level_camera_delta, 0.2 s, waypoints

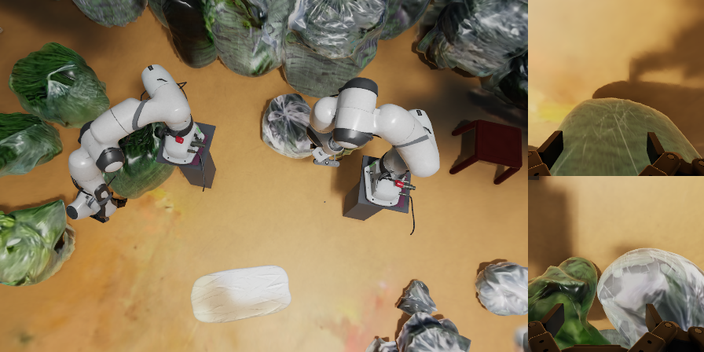R 335 1516 671, 4 94 34, -99 0 12, 88. L -790 1762 474, 21 87 45, -91 0 41, 88. Camera 1901, 2 95 32, 100 -2 0

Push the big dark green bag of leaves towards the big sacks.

R500500500500500500501 L500510506499501500500
